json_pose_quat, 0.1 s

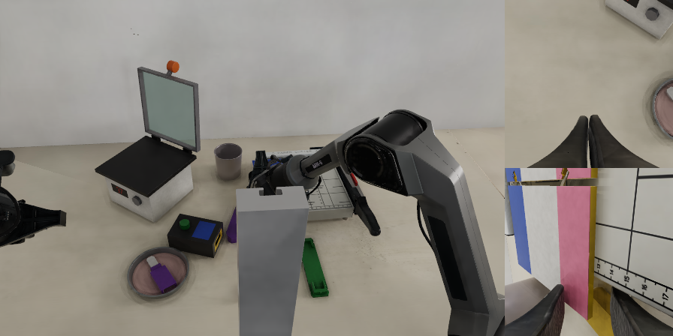R 449 -58 2, 73 2 -68, -68 -1 -73, 32. L 213 328 159, 58 1 -81, 1 -100 0, 0. Camera -227 20 603, 78 -7 -62, -9 -100 0
{"right": {"position": [0.449, -0.058, 0.002], "rotation": [0.287, -0.655, 0.641, -0.279], "gripper": 0.032}, "left": {"position": [0.213, 0.328, 0.159], "rotation": [0.001, -0.953, -0.007, -0.304], "gripper": 0.000}}

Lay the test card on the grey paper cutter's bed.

{"right": {"position": [0.441, -0.058, 0.007], "gripper": 0.048}, "left": {"position": [0.221, 0.315, 0.154], "rotation": [-0.033, -0.961, -0.020, -0.272]}}
